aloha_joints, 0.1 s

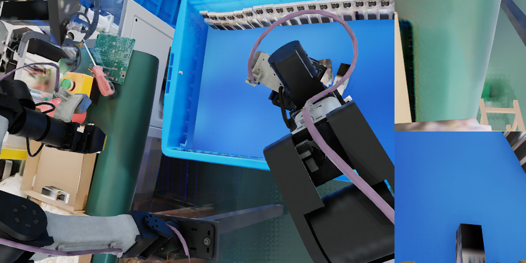R joints 29 113 43 22 -10 -32, 355 -2 153, 48 47 -74, 84 -50 23, 50. L joints 43 98 72 -69 -5 47, 198 433 270, -12 1 -99, -7 -100 0, 81. Camera 147 -192 882, 11 48 -87, 6 -88 -47
[0.745, 1.708, 1.259, -1.205, -0.090, 0.813, 0.86, 0.502, 1.980, 0.758, 0.375, -0.181, -0.551, 0.53]

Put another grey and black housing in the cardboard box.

[0.873, 1.742, 1.343, -1.262, -0.139, 1.025, 0.70, 0.372, 2.012, 0.854, 0.128, -0.313, -0.516, 0.53]
